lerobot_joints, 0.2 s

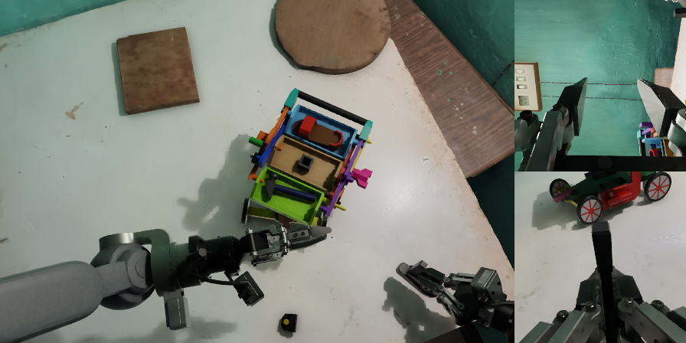R joints -28 2 -57 123 55 14 -6, 315 -131 63, 46 75 -48, 81 -57 -11, 12. L joints -48 -23 128 -118 40 -12 -51, 335 55 232, 26 -97 1, 1 -1 -100, 48. Camera 183 140 922, 33 2 -94, 6 -100 0
{"right_j1.pos": -28.4, "right_j2.pos": 2.3, "right_j3.pos": -57.0, "right_j4.pos": 122.7, "right_j5.pos": 54.6, "right_j6.pos": 13.9, "right_j7.pos": -5.8, "right_grip.pos": 13, "left_j1.pos": -47.6, "left_j2.pos": -23.0, "left_j3.pos": 128.1, "left_j4.pos": -118.1, "left_j5.pos": 40.3, "left_j6.pos": -12.3, "left_j7.pos": -51.2, "left_grip.pos": 54}

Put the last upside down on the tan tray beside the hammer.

{"right_j1.pos": -25.9, "right_j2.pos": 2.8, "right_j3.pos": -54.7, "right_j4.pos": 122.7, "right_j5.pos": 65.8, "right_j6.pos": 10.3, "right_j7.pos": -13.2, "right_grip.pos": 0, "left_j1.pos": -47.6, "left_j2.pos": -23.0, "left_j3.pos": 128.1, "left_j4.pos": -118.1, "left_j5.pos": 40.3, "left_j6.pos": -12.3, "left_j7.pos": -51.2, "left_grip.pos": 54}
